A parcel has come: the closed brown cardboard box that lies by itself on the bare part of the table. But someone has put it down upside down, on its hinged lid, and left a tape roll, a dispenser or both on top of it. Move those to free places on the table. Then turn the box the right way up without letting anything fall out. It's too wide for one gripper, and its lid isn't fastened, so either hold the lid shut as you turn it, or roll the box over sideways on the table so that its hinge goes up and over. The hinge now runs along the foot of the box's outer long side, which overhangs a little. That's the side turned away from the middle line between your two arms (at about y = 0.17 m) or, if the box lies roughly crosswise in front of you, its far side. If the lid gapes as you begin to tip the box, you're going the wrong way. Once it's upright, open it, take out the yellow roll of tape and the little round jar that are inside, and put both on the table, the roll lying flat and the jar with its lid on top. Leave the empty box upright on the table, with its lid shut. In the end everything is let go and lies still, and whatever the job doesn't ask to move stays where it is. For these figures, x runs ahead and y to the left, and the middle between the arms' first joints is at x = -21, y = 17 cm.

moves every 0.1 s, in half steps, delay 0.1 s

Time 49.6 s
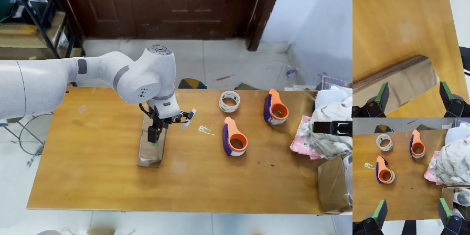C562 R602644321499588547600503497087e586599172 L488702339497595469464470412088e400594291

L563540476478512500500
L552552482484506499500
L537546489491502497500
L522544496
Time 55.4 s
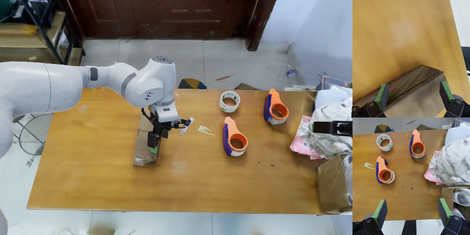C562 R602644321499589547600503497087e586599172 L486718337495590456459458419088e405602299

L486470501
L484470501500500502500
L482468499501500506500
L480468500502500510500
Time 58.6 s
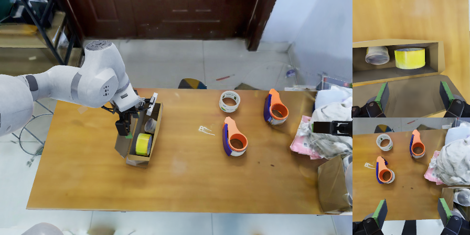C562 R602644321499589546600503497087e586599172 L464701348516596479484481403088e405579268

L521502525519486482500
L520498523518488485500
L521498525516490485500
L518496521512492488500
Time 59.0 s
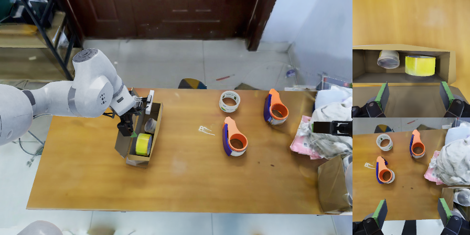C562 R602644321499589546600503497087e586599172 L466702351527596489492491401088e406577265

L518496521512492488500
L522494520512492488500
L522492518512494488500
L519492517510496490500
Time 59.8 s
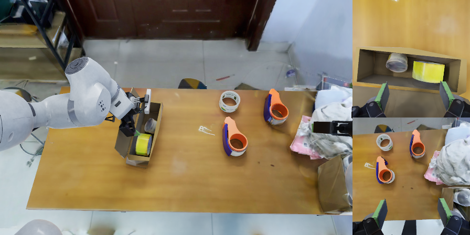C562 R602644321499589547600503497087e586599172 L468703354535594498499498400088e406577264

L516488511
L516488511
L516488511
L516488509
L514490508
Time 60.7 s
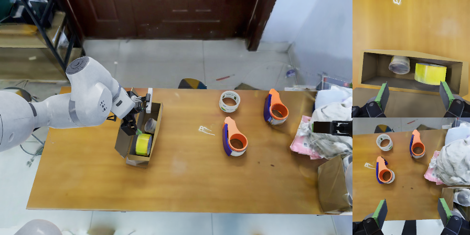C562 R602644321499589546600503497087e586599172 L469702355536593500499501400088e406577264

L506500499
L504500497
hold
hold
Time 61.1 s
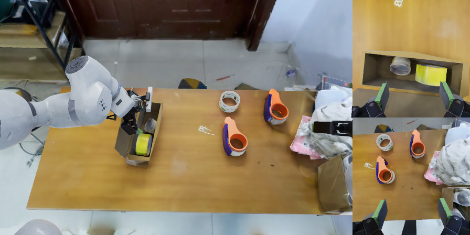C562 R602644321499589546600503497087e586599172 L470702356537593500499500400088e405577264

hold
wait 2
L496510487496506509500
L492522477491512518500
L490532467489518526500
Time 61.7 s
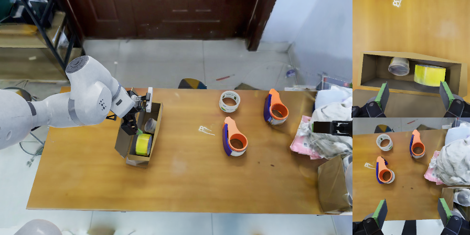C562 R602644321499589546600503497087e586599172 L470702354536593498497499400088e405578265

L493538463485522529500
L500538465485522527500
L503536471486520525500
L507540480491514516500
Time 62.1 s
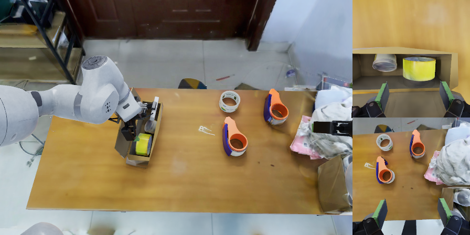C562 R602644321499589546600503497087e586599172 L467707348521597488488490401088e405579268

L508544486496508509500
L508552490498504502500
L511558492
L513564494
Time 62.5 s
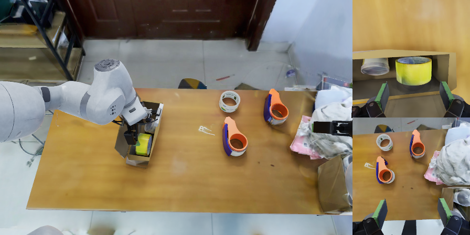C562 R602644321499589546600503497087e586599172 L468713346515597483485485402088e404581273

L517568491
L514556489
L514550489
L510542490
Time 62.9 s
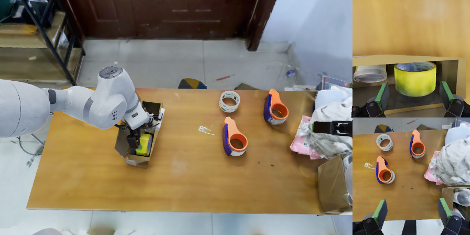C562 R602644321499589546600503497087e586599172 L469720345516597482485485402088e402585279

L507538493
L507536493
L507528493
L507528493
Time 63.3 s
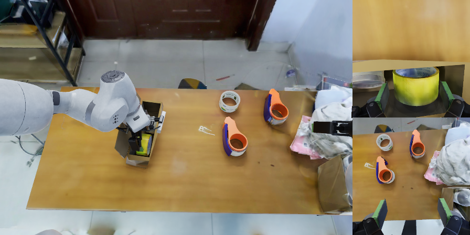C562 R602644321499589546600503497087e586599172 L470724345516597482485484402088e402587282

L507528493
L505530493505504503500
L506528491
L507524493
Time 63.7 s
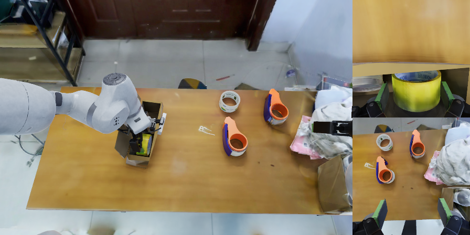C562 R602644321499589546600503497087e586599172 L470727344515597482485484402088e402588284

L505518495
L504512497
L504510497
L504510497
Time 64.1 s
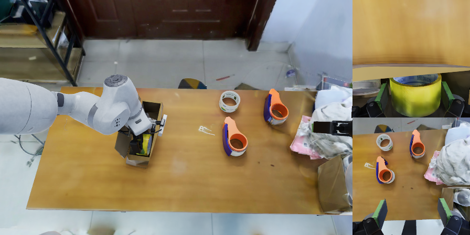C562 R602644321499589546600503497087e586599172 L470728343515597482485484402088e402589285

L504510497
L503508495
L501506496
L497502496
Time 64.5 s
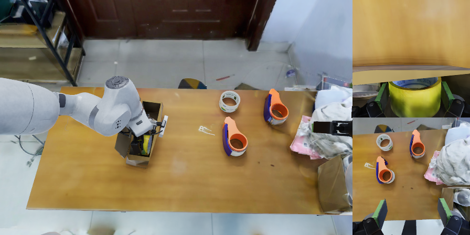C562 R602644321499589546600503497087e586599172 L471729343515597483484486402088e403589285

L496500499
L496498501
L496498501
L496496501
L498496500
L498496500
L498496500
L498496500
L498496500
L498496500
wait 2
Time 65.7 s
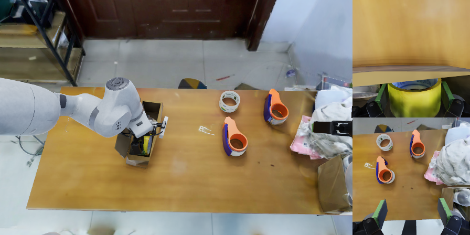C562 R602644321499589546600503497087e586599172 L471729343515598484484486402088e403589285

hold
hold
hold
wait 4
L500500498500500500460
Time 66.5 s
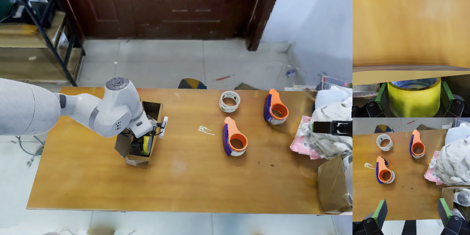C562 R602644321499589546600503497087e586599172 L471729343514598484484486402088e403588284

L500500498500500500460
L500500500500500500460
L500502500500498498460
L500500502500498498460
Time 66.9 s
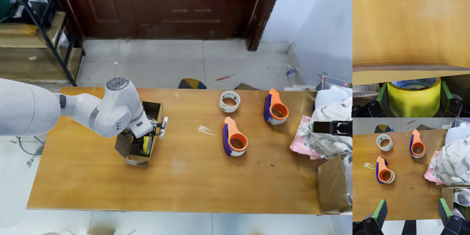C562 R602644321499589546600503497087e586599172 L471729343514598484484486402085e404588284

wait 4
L501468504
L503434506
L501390508
L496358509
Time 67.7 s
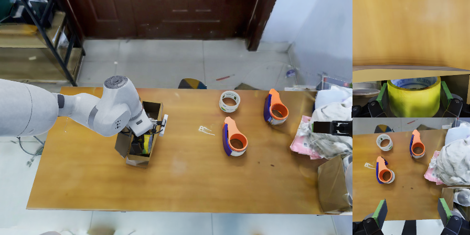C562 R602644321499589546600503497087e586599172 L472725343517597484486486402085e404586281

L490340512501506506490
L488332514501506506490
L502348510504508511490
L515364505506510513490
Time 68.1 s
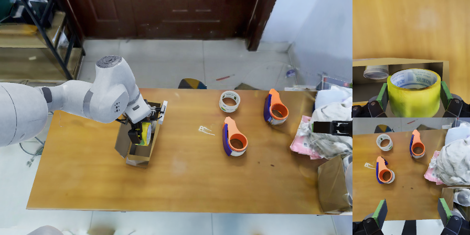C562 R602644321499589546600503497087e586599172 L472704345517597483487485402085e409579267

L524406500513514524490
L530442497516518534490
L533474494518518541490
L540492495518518545490
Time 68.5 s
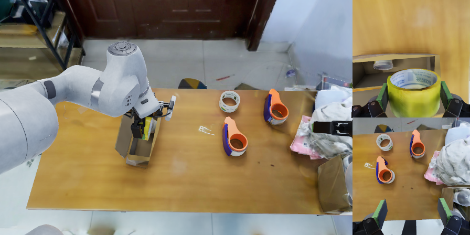C562 R602644321499589546600503497087e586599172 L475692344502599489483490402085e419575256

L550502497516518542490
L561510499515516538490
L561520501513516536490
L562528503511514537490
